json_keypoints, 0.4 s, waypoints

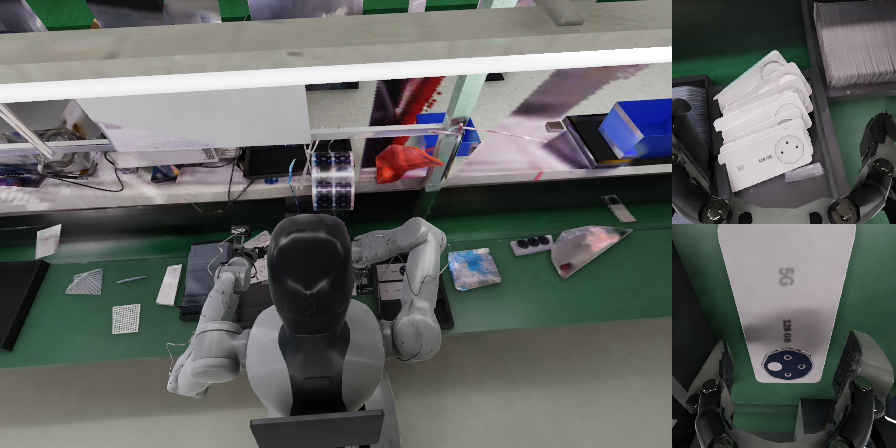R 382 -164 20, 0 0 -100, 1 100 0, 87. L 458 246 230, 81 -11 -57, -13 -99 0, 120. Camera -179 -50 1368, 53 -2 -85, -7 -100 -2
{"right": {"points": [381.8, -163.4, 139.8, 382.0, -217.2, 20.0, 382.7, -110.3, 19.7]}, "left": {"points": [359.9, 259.1, 298.6, 448.5, 176.7, 230.3, 466.7, 315.7, 230.0]}}

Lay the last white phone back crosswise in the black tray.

{"right": {"points": [382.0, -163.2, 130.8, 382.6, -205.2, 11.0, 382.5, -122.1, 10.6]}}
